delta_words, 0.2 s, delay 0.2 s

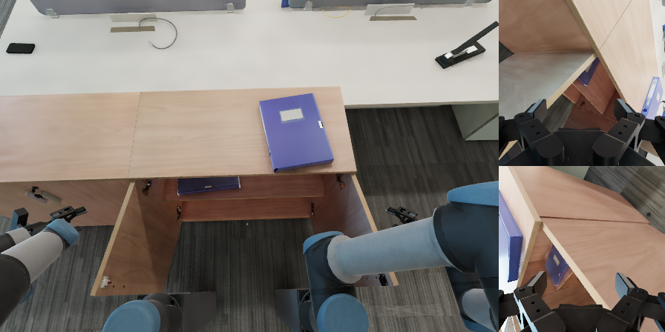R 502 1005 231, -50 68 53, 47 73 -49, 85. L -552 915 208, 47 71 52, 48 -70 52, 85. Camera 1442, 0 92 40, 100 1 0

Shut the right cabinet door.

R down 20 tipaway 0 open 1 L down 24 open 1
